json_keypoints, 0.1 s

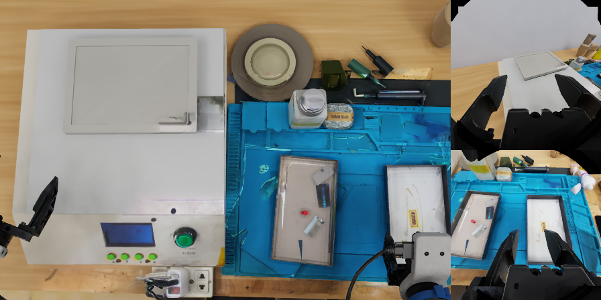R 145 -258 66, 73 -2 -68, -1 -100 1, 44. L 232 276 230, 90 -36 -26, -36 -93 4, 82. Camera 146 -4 853, 18 3 -98, -1 -100 -3
{"right": {"points": [57.2, -256.5, 147.3, 145.5, -226.4, 65.3, 144.6, -290.3, 65.8]}, "left": {"points": [124.5, 319.2, 261.1, 214.1, 229.0, 232.2, 250.4, 324.0, 227.7]}}

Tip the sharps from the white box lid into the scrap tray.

{"right": {"points": [58.1, -255.9, 160.5, 147.8, -225.1, 80.2, 146.4, -289.6, 79.8]}, "left": {"points": [124.5, 319.2, 261.2, 214.1, 229.0, 232.2, 250.4, 324.0, 227.8]}}
